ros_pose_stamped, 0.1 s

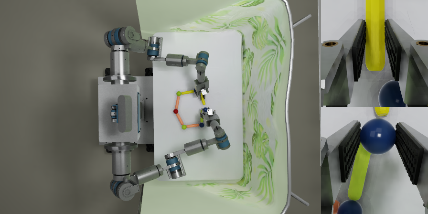R 503 3 68, -4 34 -94, 99 14 1, 33. L 490 84 22, 16 -45 -88, -95 -32 -1, 18. Camera 163 26 1991, 2 0 -100, 100 -2 2
right_pose: {position: {x: 0.5035, y: 0.0028, z: 0.0682}, orientation: {x: -0.646, y: -0.743, z: -0.118, w: 0.130}}
right_gripper: {position: 0.0330}
left_pose: {position: {x: 0.4899, y: 0.0844, z: 0.0223}, orientation: {x: 0.787, y: -0.565, z: 0.203, w: 0.141}}
left_gripper: {position: 0.0178}

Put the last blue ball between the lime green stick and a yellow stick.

right_pose: {position: {x: 0.5038, y: 0.0114, z: 0.0640}, orientation: {x: -0.648, y: -0.742, z: -0.117, w: 0.128}}
right_gripper: {position: 0.0225}
left_pose: {position: {x: 0.4853, y: 0.0825, z: 0.0222}, orientation: {x: 0.788, y: -0.564, z: 0.201, w: 0.141}}
left_gripper: {position: 0.0112}
